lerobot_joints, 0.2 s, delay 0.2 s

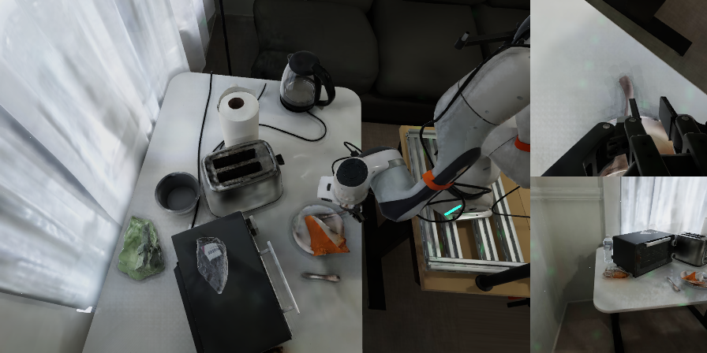R joints 31 4 -14 -152 -5 142 -14, 342 91 81, -22 -13 -97, -57 82 1, 24. Camera 597 503 1099, 2 -45 -89, -100 -7 1
{"j1.pos": 31.0, "j2.pos": 3.6, "j3.pos": -14.4, "j4.pos": -152.4, "j5.pos": -5.0, "j6.pos": 141.8, "j7.pos": -13.7, "grip.pos": 28}

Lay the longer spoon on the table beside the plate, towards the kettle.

{"j1.pos": 30.9, "j2.pos": 4.8, "j3.pos": -14.8, "j4.pos": -152.3, "j5.pos": -9.4, "j6.pos": 143.1, "j7.pos": -17.6, "grip.pos": 27}
